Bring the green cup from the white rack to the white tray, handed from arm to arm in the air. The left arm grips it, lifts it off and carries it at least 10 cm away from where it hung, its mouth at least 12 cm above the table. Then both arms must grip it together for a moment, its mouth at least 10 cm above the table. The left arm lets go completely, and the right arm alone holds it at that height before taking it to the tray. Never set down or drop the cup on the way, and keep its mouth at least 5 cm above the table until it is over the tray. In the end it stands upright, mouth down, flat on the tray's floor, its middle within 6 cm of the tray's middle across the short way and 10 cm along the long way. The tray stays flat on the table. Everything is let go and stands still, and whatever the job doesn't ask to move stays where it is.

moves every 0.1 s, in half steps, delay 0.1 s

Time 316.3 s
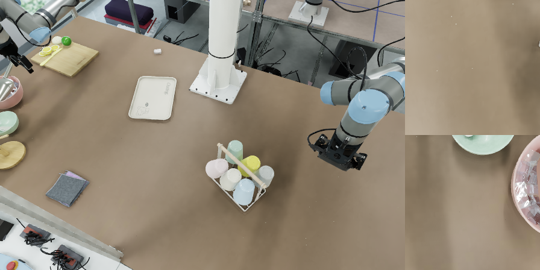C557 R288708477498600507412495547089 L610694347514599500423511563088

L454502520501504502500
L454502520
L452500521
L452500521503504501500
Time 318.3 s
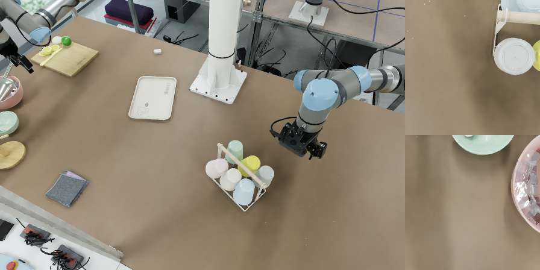C557 R288708477498600507412495547089 L584695358514599502427509568088

L457502521
L458502520502502499500
L458500520
L456500519502504499500
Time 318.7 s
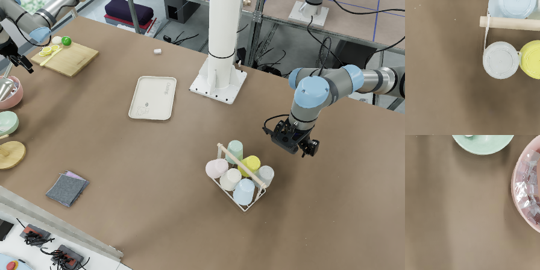C557 R288708477498600507412495547089 L579695361514599502428509569088

L456502519
L454502520
L454502520
L454502520500502500500
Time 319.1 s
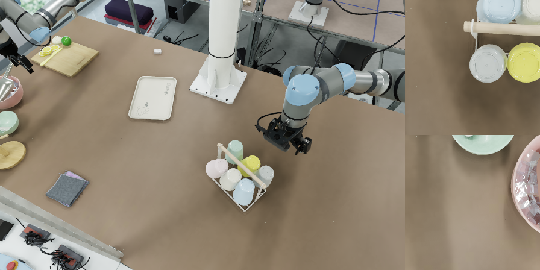C557 R288708477498600507412495547089 L573695363514599502429508570088

L457502518
L457502518502504499500
L457502518
L456502519
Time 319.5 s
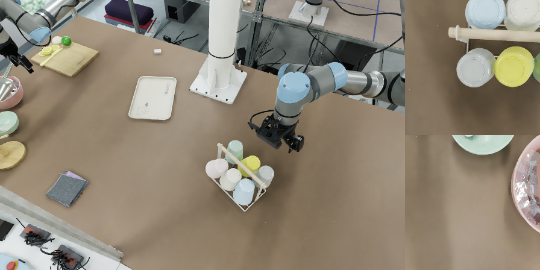C557 R288708477498600507412495547089 L568696365514599503430508571088

L454502520
L455502522500502500500
L455502522501502502500
L455502522501504502500
